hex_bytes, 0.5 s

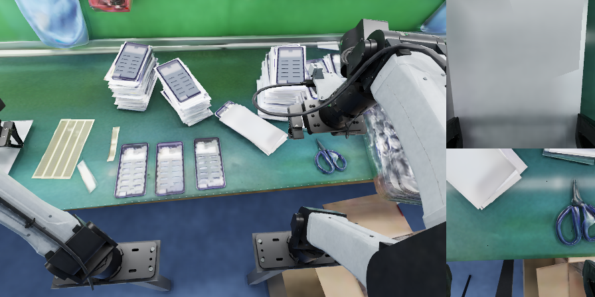R 214 398 317, -3 96 29, 99 0 12, 98. L -561 525 348, -4 98 22, 99 1 12, 84. Camera 562, 3 83 56, 100 -4 0

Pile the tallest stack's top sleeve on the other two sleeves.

80080080080080080000480674588780E81080232C
